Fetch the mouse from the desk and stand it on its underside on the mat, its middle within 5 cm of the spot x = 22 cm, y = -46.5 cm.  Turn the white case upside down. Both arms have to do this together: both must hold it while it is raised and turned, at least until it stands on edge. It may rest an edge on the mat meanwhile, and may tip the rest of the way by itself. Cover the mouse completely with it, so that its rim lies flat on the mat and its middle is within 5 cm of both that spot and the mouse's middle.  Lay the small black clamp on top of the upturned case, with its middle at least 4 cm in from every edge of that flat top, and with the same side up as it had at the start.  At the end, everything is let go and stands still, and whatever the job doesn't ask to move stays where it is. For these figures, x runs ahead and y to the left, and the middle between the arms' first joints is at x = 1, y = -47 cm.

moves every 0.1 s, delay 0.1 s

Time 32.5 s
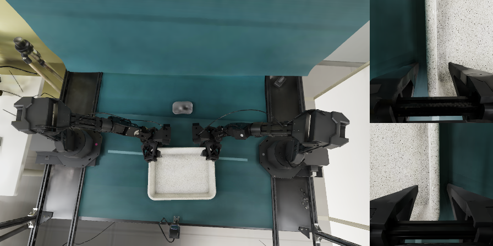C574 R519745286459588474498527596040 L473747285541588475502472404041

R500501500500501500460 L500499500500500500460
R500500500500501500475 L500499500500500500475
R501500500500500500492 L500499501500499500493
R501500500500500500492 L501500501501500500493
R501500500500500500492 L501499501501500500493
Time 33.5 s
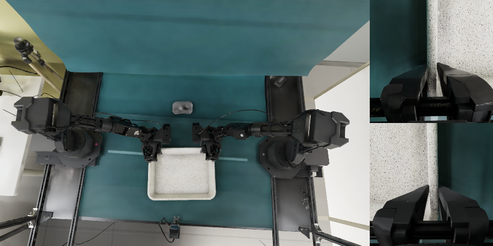C574 R518745286459588475499527596009 L473747285540588475504471404008

R501473500504500500492 L500472501504501499493
R500453503510499501492 L499452504510501500493
R499441508516499501494 L499441507515501500495
R498443514521498502495 L499442513520502500500
R498447518523499502500 L498448516521501500500
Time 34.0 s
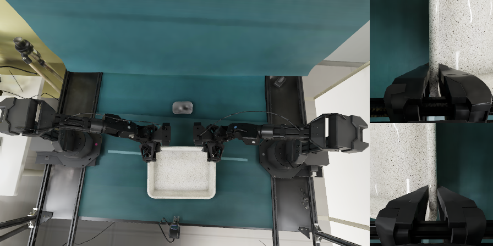C574 R519728287460591488501513599005 L474729287540591490502488401003

R497454519524499502500 L498455515522501500500
R498457520524499502496 L498459515522501500500
R498460522524499502496 L498462516522501500498
R498462523524500502496 L498464518521501500498
R497462530525501502496 L497466523521501500498
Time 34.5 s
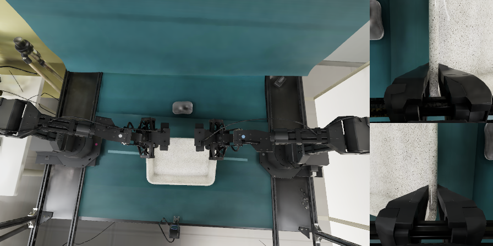C574 R519712294460590519500479598005 L474713296539589521500523403004

R497462535524501502496 L497466527521500500498
R497460543524501502496 L497465534521500500498
R497458547524502502496 L498463538521500499498
R498455551524502503496 L498460542522500499498
R498451552525502503496 L497457544522500499498
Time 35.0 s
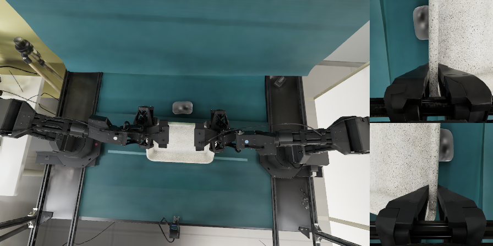C574 R519699309461579548499447585005 L474699312540578549498554416004

R498452553525502503496 L497459545522500499498
R499454554525502503496 L498461545522501499498
R499461553524502503496 L498469544522501499498
R499467552524502502496 L498476542521501499498
R499476541518502502496 L497484531515500499498
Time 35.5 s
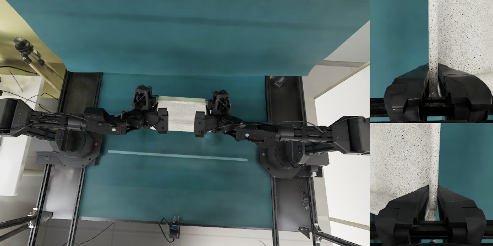C574 R519685328461558572500422563005 L474685332541557571497579439004

R499484540518502502496 L497492530514500499498
R500488544519502502496 L497497534516500499498
R500491538516502501496 L498500528513501499498
R502497540517503501496 L499507529514500500498
R502502543519503501496 L499512533516500500498
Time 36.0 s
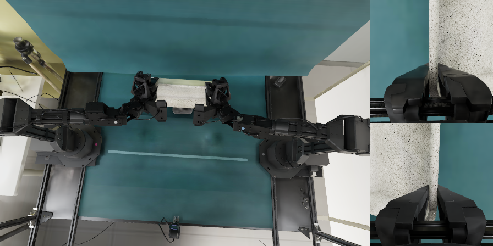C574 R518682341461540583500410543005 L473682346543539581498591458004

R502503538516503501496 L499513528513500500498
R502509532516503501496 L499519523514501500498
R502514527517502501496 L499525519515500500498
R503516525516502501496 L500527517514500500498
R503514518513502500496 L499524510511500501498
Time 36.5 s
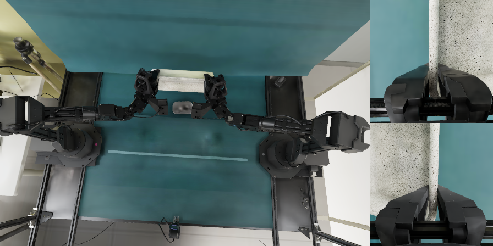C574 R518690353463520591500402522005 L473689357544520588499598478004

R502510512510502501496 L499521505508500501498
R502508508508501501496 L498519502506500501498
R502505507507501501496 L498516500505500500498
R502503507506501501496 L498514500504500500498
R502499506504501502496 L498509500
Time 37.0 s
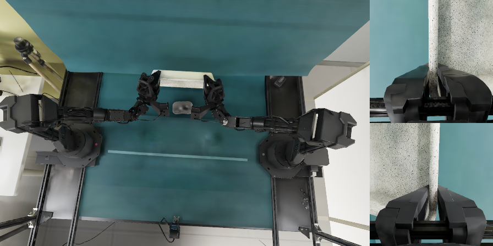C574 R518697355463513592499401513005 L473696359544512589499599487004

R502498506503502502496 L498509499
R502499506503502502496 L498510499
R502501506503501502496 L497512499
R502501506503501502496 L498512499
R502499505503501502496 L498510499
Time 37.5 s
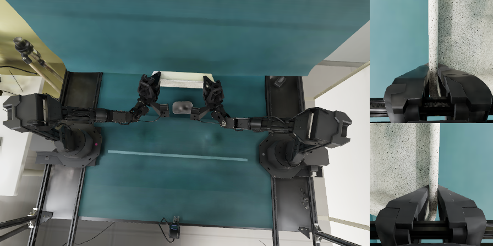C574 R518698355463511592499401511005 L473698359544511589499599488004

R502499505 L498508499
R502498505 L498509499
R503498505 L498508498
R503498505 L498508499
R503499505 L498508499
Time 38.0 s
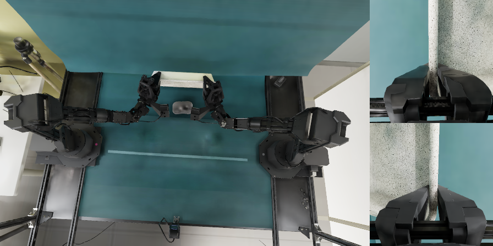C574 R518699355463510592499401510005 L473698359544510589500599489004

R502499505 L498508498
R503498505 L498507499
R503498504 L499505499
R503498504 L499505499
R503499504 L499504500
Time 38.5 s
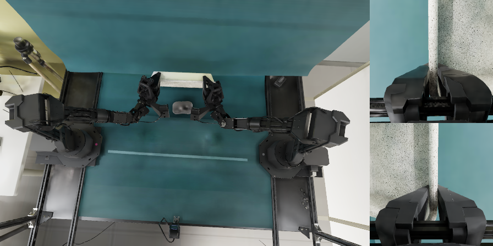C574 R518699355463509592499400510005 L473698359544510589501599489004

R503499504 L499504500
R503499503 L500503500
R503499503 L500503500
R503499503 L499503500
R502499503 L499503500
R502498503 L499503500
R502498503 L499503500
R502498503 L499503500
R502499503 L499503500
R502499503 L499503500
R502499503 L499503500
R502499503 L499503500
R502499503 L499502500
R502501496498501500514 L499505493499500502514
R501504489497501500506 L499508486497500502508
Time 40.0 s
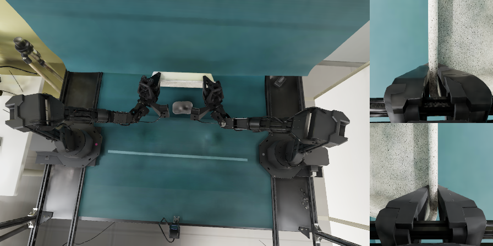C574 R519699356464510593501401510008 L473700358544511589499599489007

R498511476495500500514 L499512477495499500514
R490516458494495499508 L497514472493498498509
R487521449493493499520 L495519469491498498520
R486525446491493499516 L494521470490497497515
R487521454493493499509 L494515480492497497508
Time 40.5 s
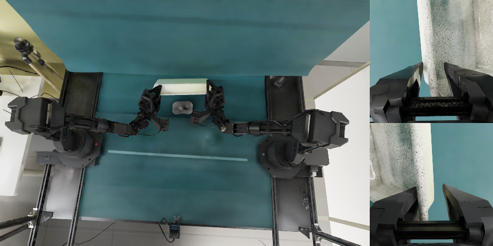C574 R522705348470518594504402520035 L474709343546521586494598479035

R488526457493493498517 L495516483493496496517
R488530457492493498515 L495522482492496496516
R488527460493493498508 L497517484493497496509
R488530463493492498517 L498519484493498497517
R489535464492492499516 L498524487492498497517
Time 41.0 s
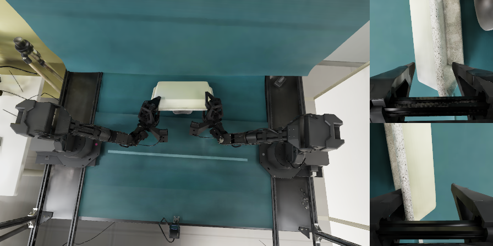C574 R521715338470527591506405530059 L472719335544531584494595468059

R489532467493492498509 L498521490493498496509
R490532470493493498500 L499521492493498496500
R490534471493493498500 L499523494494498496500
R490531474494492498500 L500521496495498497500
R491527476496492497500 L500515498496498497500
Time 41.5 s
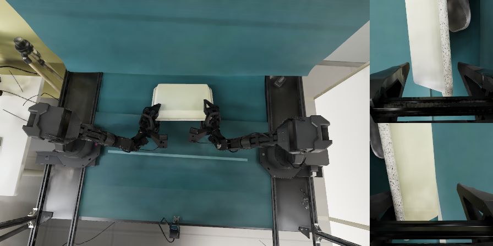C574 R520728333469536588507408540068 L471732330543539581494591459068

R495517472498492498500 L497505493498498497500
R498509466499492498500 L494498487499498496500
R503503455499492498500 L488493477499498496500
R506499446499492498500 L485489471499498496500
R508491444500492499500 L483480469500498495500
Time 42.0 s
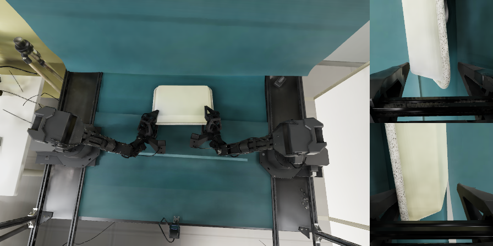C574 R523732325469538587505409542069 L467736322543542580492590457068

R509483445500493500500 L483474469500498495500
R509482451500493499500 L485473473500497495500
R515482466499497504500 L482472482499497495500
R520484479498501508500 L480471490499497495500
R522488487498503508500 L480472495499497495500
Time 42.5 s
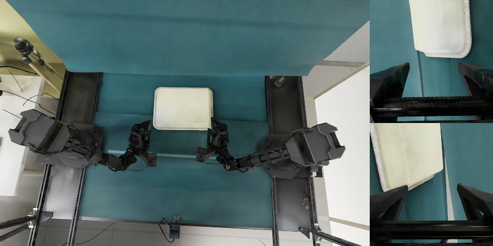C574 R530724313471537588513410542069 L459728310543541580493590458068

R513493486499499504500 L488480498500498496500
R508495488499498504500 L493485499499498496500
R507496490499498504500 L495488501499498496500
R507497491499498503500 L496488501499498496500
R505497491499497502500 L497489501500498496500
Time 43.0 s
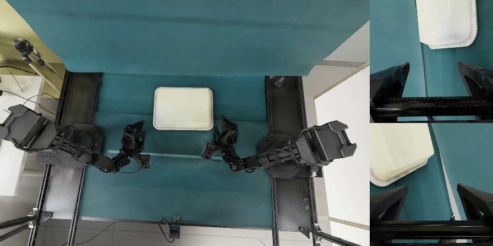C574 R537721315476535591525412540069 L455724308544541580494590458068

R503498492499496502500 L497490502500498497500
R503499492499496502500 L497490501499498497500
R503499492499496502500 L497490502499498496500
R503499493500497501500 L498490502499498496500
R501500492500496501500 L498490502500498496500
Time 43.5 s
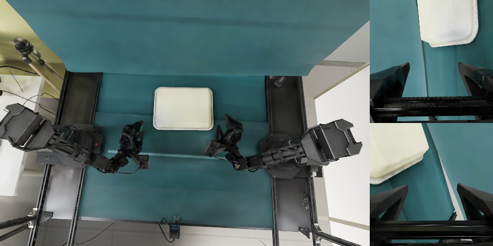C574 R540719316478534591532414540069 L454723308543541580493590458068

R499501491500495500500 L499491502500498496500
R497502489499494499500 L499492502500498496500
R496502489499494498500 L500493502499498496500
R496503489500494498500 L500493502499498496500
R495503489500493498500 L500493502499498496500
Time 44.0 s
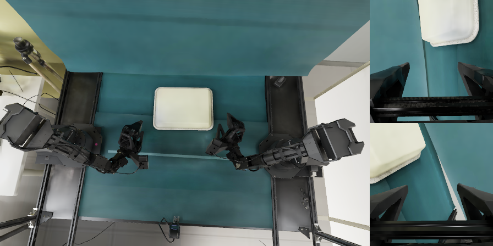C574 R541719316479534592533414540069 L454722308543540581494591458068

R495503490500494498500 L500494502499498497500
R496502492500495499500 L500496502
R498500496 L501497501
R499500498
hold
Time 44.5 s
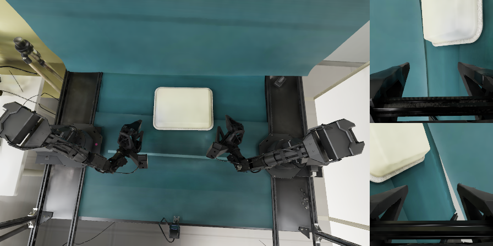C574 R540719314474534590530414541069 L454721308543540581496591458068

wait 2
R508496512499506505500
R517492524498511511500
R517492524498511510500
R515493530498512511500
R514494534498513513500
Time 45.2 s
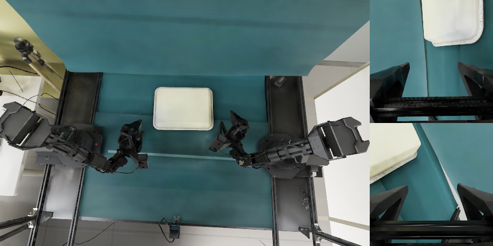C574 R544717320479534592544419539069 L454721308543540581497590457068

R512496530499512510500
R510498532499513511500
R508498536498513513500
R507499532498511510500
R508499533498512511500
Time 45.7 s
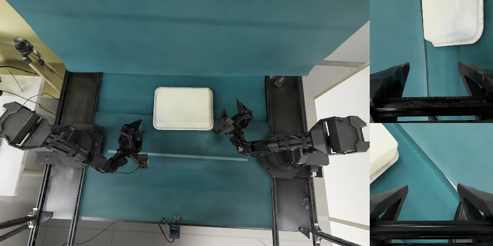C574 R550716335492533594564429531069 L454721308543540581497590457068

R508500534498513514500
R508501529498511511500
R514503529498512511500
R518505529498513513500
R517505525498512511500
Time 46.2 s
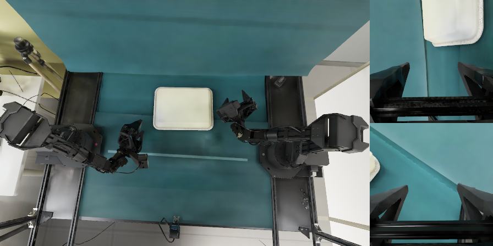C574 R556716346500535594580444520069 L454721308543540581497590457068

R523507523498512510500
R527509521498513512500
R525508518498511509500
R529508517498512510500
R532509516498513512500
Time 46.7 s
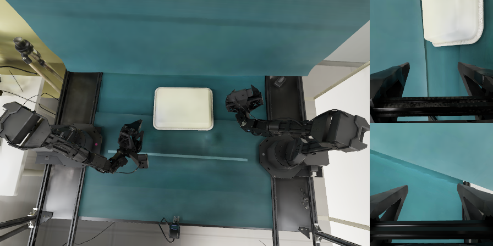C574 R566719354510538592591459507069 L454721308543540581497590457068

R528507513498511510500
R531508512498512510500
R535509511498513512500
R530507510498511510500
R532508509498512510500
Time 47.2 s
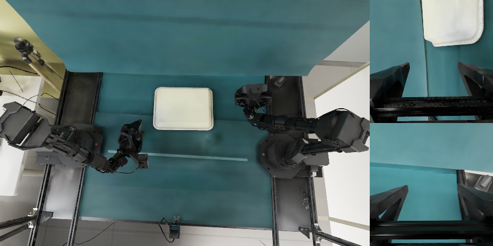C574 R580723359519543588597476491069 L454721308543540581497590457068

R535511508498513512500
R530509507498511510500
R533509507498512510500
R535511506498513512500
R531509505498511510500
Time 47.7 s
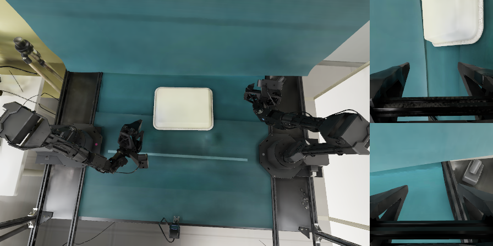C574 R592726362525549583597493475069 L454721308543540581497590457068

R533510504497512510500
R535511504497512512500
R531510504498511510500
R530509503498511509500
R525509502498509508500
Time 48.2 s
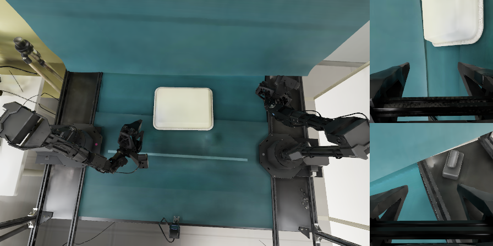C574 R605730363530555578591508460069 L454721308543540581497590457068

R527509501498509508500
R523507501498508507500
R519506501498507505500
R515505501498506504500
R513504501499505504500
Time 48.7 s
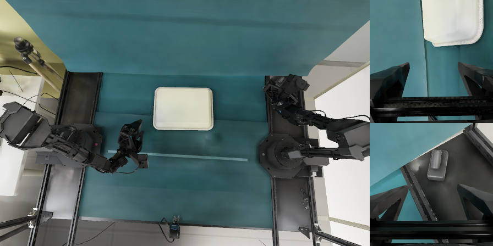C574 R614733363532560573585516450069 L454721308543540581497590457068

R512504501499504503500
R512503501499504503500
R511504500499504503500
R511503501499504503500
R509502501499503502500
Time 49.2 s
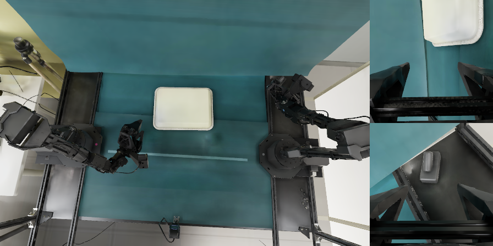C574 R617734363532562572582520446069 L454721308543540581497590457068

R506502501
R503501501
R503500501
R503501501
R503500501
R503501501
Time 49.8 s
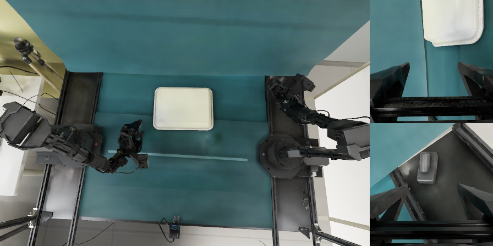C574 R618734363532563571581521445069 L454721308543540581497590457068

R502500501
hold
hold
hold
hold
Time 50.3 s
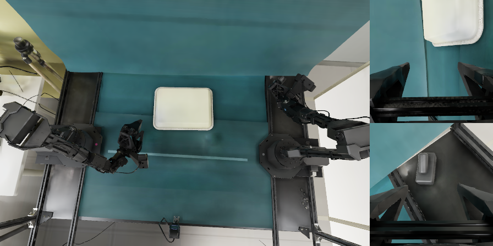C574 R619734363532563571581521445069 L454721308543540581497590457068

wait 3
R500504510499498497489
R500507519498495494489
R502514524497494493488
R504517522498494494493
R504518518498495495500
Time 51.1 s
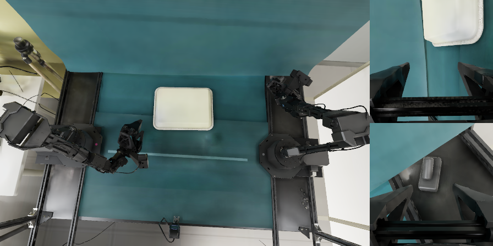C574 R620739370532563570585513449053 L454721308543540581497590457068

R502510511499497497500
R501509509
R502509508
R503509507
R503504505
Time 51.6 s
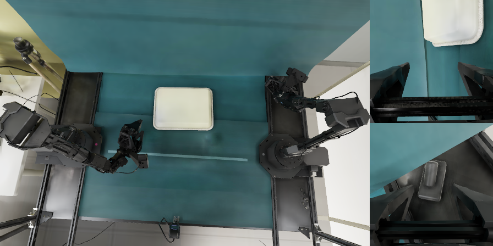C574 R620744375532564570587509452053 L454721308543540581497590457068

R501504503
R501504504
R502505504
R502503503
R502503503
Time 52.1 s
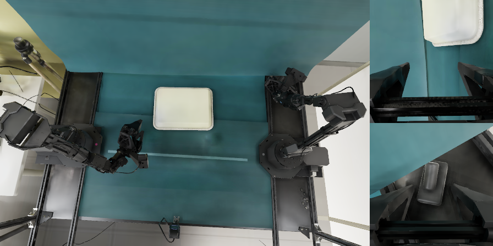C574 R621747376532564570587509452053 L454721308543540581497590457068

R502504503
R501502503
hold
hold
R501498500
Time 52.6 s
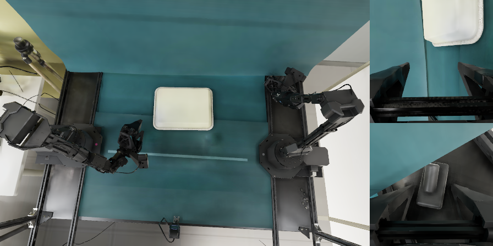C574 R621748377532563570587509452053 L454721308543540581497590457068

hold
hold
hold
hold
R500499499500500500460
R500499499500500500460
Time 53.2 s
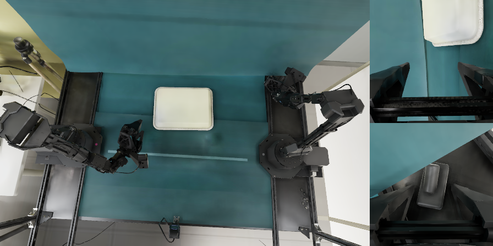C574 R621748377532563571587510452039 L454721308543540581497590457068

R500499499500500500474
R500499499500500500478
R500499499500500500478
R500499499500500500478
hold
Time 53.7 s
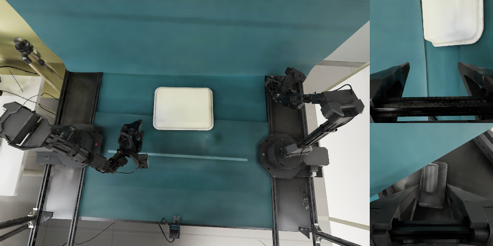C574 R621748377532563570587510451035 L454721308543540581497590457068

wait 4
R499492488
R498484476
R489469466
R478459463
R461458469500495501490
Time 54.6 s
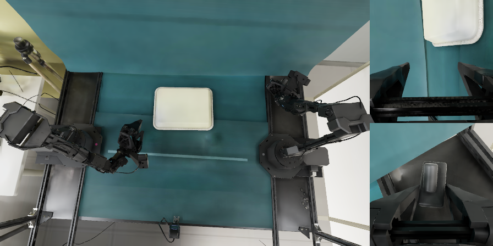C574 R619737367534562570587508451034 L454721308543540581497590457068

R450463475500493502490
R450475482499492502490
R454484487499493501490
R458486493499493500490
R467489497500494500490
